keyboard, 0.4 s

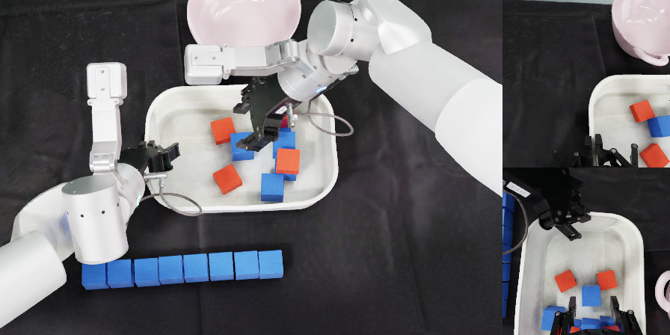R -8 1012 441, -47 88 -4, -8 0 100, 45. L -142 1043 417, 10 76 64, 99 -15 2, 4. Camera 1110, 0 94 35, 100 0 0

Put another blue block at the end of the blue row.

R> f12 L> x4
